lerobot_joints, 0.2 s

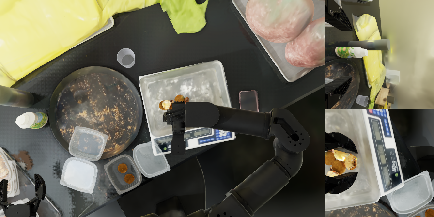R joints -83 -75 93 -130 12 -9 81, 319 -244 126, -1 0 -100, 42 91 0, 49. L joints 26 12 52 -159 36 60 -31, 372 336 272, 93 -26 -27, -26 -97 2, 105. Camera 319 -188 1396, 5 -2 -100, -42 -91 0
{"right_j1.pos": -83.4, "right_j2.pos": -75.3, "right_j3.pos": 93.1, "right_j4.pos": -129.9, "right_j5.pos": 12.1, "right_j6.pos": -9.2, "right_j7.pos": 80.8, "right_grip.pos": 47, "left_j1.pos": 25.9, "left_j2.pos": 11.8, "left_j3.pos": 51.6, "left_j4.pos": -158.9, "left_j5.pos": 36.1, "left_j6.pos": 60.5, "left_j7.pos": -31.3, "left_grip.pos": 100}

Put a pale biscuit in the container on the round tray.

{"right_j1.pos": -83.2, "right_j2.pos": -75.0, "right_j3.pos": 93.2, "right_j4.pos": -129.7, "right_j5.pos": 12.1, "right_j6.pos": -9.0, "right_j7.pos": 80.6, "right_grip.pos": 47, "left_j1.pos": 25.9, "left_j2.pos": 11.8, "left_j3.pos": 51.6, "left_j4.pos": -158.9, "left_j5.pos": 36.1, "left_j6.pos": 60.5, "left_j7.pos": -31.3, "left_grip.pos": 100}
